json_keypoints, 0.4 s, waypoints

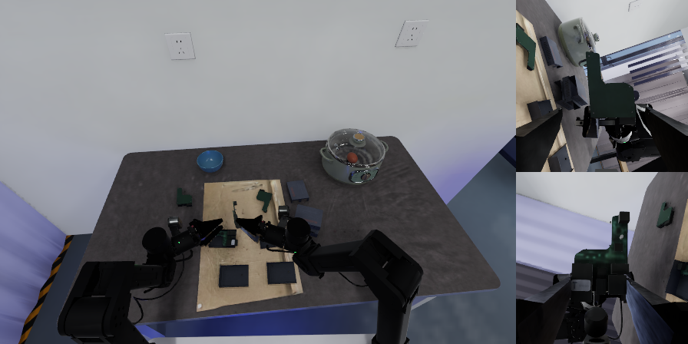R 344 66 171, 41 91 4, 26 -7 -96, 56. L 348 132 162, 42 -91 3, -29 -11 95, 86. Camera -43 28 837, 67 -3 -74, -6 -100 -1
{"right": {"points": [295.4, -43.6, 165.7, 334.3, 68.5, 207.7, 353.7, 63.4, 134.4]}, "left": {"points": [297.3, 240.6, 158.9, 332.4, 126.2, 212.7, 363.6, 137.6, 112.0]}}

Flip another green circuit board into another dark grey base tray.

{"right": {"points": [295.3, -60.5, 160.9, 305.8, 60.1, 152.8, 324.9, 51.3, 124.1]}, "left": {"points": [297.1, 255.3, 151.6, 289.2, 126.1, 173.2, 350.0, 152.2, 89.9]}}
